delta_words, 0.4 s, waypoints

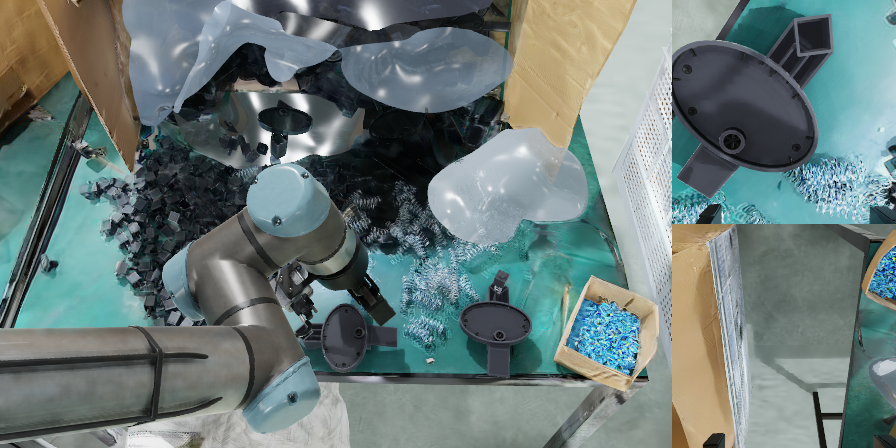R 553 430 351, 3 88 47, -100 0 6, 88. L 2 777 417, 26 95 17, -56 1 83, 88. Camera 842, -4 82 57, 100 5 0

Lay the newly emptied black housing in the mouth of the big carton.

L left 82 up 11 near 48 tipaway 3 cw 37 tipright 9
